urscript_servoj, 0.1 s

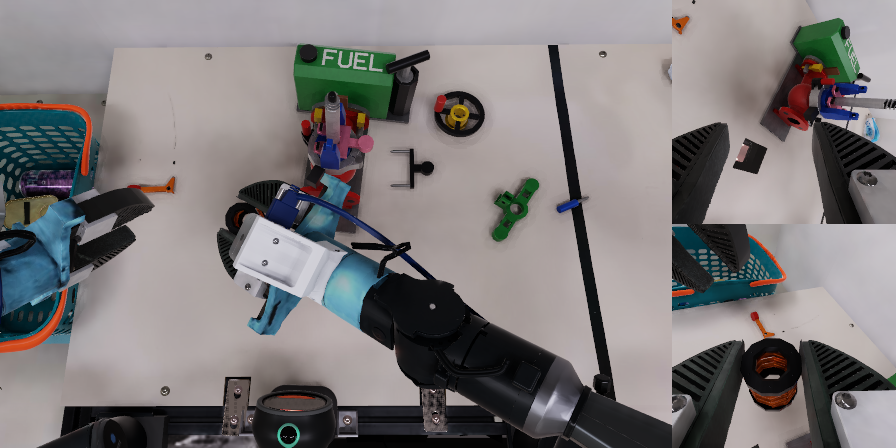R joints 56 81 -53 -66 3 51, 255 91 227, 52 74 -43, 86 -45 25, 36. L joints 23 56 -42 -51 62 5, 258 219 208, 61 -48 -63, 33 -57 75, 57. Camera 106 -15 709, 28 1 -96, 0 -100 -1
servoj([0.9843, 1.4194, -0.9181, -1.1550, 0.0453, 0.8950]) # right
rq_move(158) # right
servoj([0.4010, 0.9740, -0.7250, -0.8830, 1.0890, 0.0840]) # left
rq_move(100) # left

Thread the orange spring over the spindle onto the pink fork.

servoj([1.0228, 1.3880, -1.0074, -1.2614, 0.2819, 1.1344]) # right
rq_move(255) # right
rq_move(97) # left
